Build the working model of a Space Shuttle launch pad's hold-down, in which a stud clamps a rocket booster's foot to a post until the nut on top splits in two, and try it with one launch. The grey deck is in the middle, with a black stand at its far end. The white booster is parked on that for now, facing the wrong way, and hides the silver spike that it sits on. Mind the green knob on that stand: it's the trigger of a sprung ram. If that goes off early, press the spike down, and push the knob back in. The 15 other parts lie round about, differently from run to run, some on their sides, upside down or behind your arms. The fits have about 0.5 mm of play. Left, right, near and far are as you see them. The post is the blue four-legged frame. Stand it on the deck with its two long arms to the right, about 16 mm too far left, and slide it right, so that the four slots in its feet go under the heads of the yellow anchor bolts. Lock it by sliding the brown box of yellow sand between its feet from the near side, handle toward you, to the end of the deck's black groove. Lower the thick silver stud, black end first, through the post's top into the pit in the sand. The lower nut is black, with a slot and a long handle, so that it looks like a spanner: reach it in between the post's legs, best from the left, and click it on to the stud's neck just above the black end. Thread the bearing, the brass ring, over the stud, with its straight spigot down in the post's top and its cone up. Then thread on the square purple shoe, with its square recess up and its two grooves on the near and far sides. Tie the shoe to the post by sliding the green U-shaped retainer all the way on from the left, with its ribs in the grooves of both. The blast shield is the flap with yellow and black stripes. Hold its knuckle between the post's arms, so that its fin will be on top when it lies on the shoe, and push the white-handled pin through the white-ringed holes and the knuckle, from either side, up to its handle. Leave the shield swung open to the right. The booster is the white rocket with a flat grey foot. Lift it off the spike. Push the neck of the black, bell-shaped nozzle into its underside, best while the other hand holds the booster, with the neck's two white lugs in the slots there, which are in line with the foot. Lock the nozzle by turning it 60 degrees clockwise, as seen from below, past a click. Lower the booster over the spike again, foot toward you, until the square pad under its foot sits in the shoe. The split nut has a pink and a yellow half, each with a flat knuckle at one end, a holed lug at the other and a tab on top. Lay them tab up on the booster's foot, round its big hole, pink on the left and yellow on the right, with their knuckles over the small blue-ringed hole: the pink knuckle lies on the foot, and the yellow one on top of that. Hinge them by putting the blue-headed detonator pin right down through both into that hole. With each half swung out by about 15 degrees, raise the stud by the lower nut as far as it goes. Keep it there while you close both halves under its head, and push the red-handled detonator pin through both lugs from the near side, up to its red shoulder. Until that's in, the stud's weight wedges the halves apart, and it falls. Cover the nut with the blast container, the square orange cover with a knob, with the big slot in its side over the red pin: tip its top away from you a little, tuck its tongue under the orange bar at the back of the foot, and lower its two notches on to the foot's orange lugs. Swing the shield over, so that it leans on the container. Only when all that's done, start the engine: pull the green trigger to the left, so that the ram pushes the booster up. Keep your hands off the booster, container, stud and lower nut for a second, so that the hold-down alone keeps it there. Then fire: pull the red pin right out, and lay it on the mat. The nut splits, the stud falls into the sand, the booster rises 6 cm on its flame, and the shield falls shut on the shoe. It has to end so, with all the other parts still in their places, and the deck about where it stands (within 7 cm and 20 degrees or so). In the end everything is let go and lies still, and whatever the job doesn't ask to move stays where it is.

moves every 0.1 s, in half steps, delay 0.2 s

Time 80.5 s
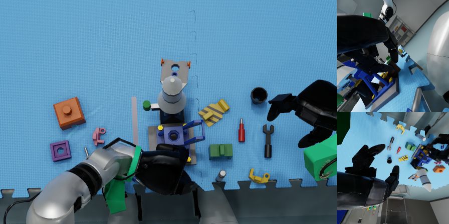C573 R554711307467593482423484561061e581690255 L506747297544576547425503566014e453694267

L496502502
L496502502
L496502502
L496502502
L498502502
L498502502
L496502502500498502519
L498502500500498502519
L498502502500498502514
L502500498500500500509
L502500498500500498507
L502500498500500498506
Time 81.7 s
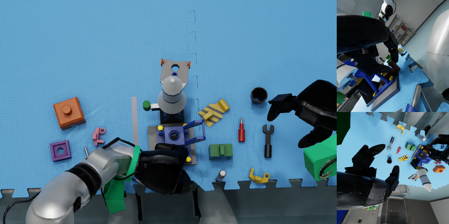C573 R554711307467593482423484561061e581690255 L505748297542577548424501565019e453694267

L504500498500502498506
L504500498500502498506
L504500496498502498505
L504498498500500498505
L504498498500500498505
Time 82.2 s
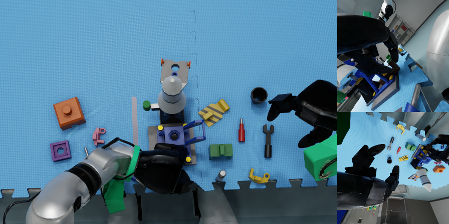C573 R554711307467593482423484561061e581690255 L505748297542577548424502565021e453694267

L504498498500500498505
L504498498500502498505
L504498496500502498505
L504500496500500498505
